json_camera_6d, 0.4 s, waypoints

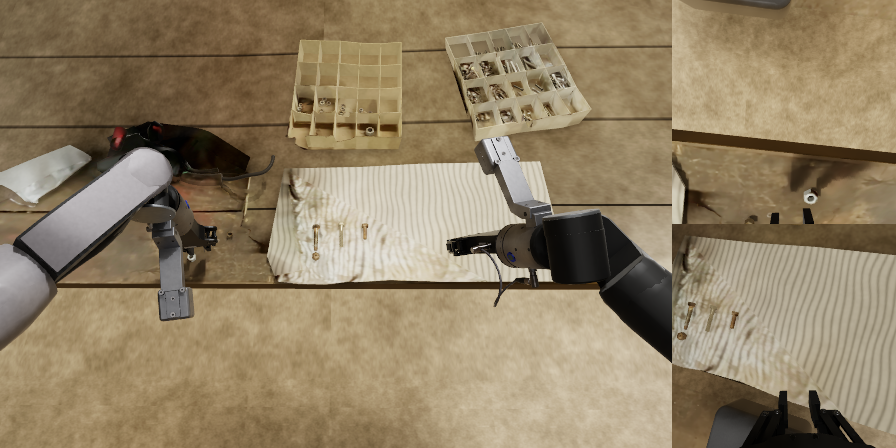R 196 30 820, -26 5 96, 96 -13 26, 20. L -239 41 910, 0 32 95, -99 13 -4, 22. Camera 858, -2 -46 -89
{"right": {"position": [0.196, 0.030, 0.820], "rotation": [-0.136, -0.991, 0.010, 0.956, -0.128, 0.265], "gripper": 0.020}, "left": {"position": [-0.239, 0.041, 0.910], "rotation": [0.139, 0.937, -0.319, -0.990, 0.132, -0.044], "gripper": 0.022}}

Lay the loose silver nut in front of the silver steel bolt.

{"right": {"position": [0.197, 0.030, 0.820], "rotation": [-0.136, -0.991, 0.010, 0.956, -0.129, 0.264], "gripper": 0.020}, "left": {"position": [-0.262, 0.044, 0.914], "rotation": [0.157, 0.934, -0.321, -0.988, 0.148, -0.053], "gripper": 0.022}}
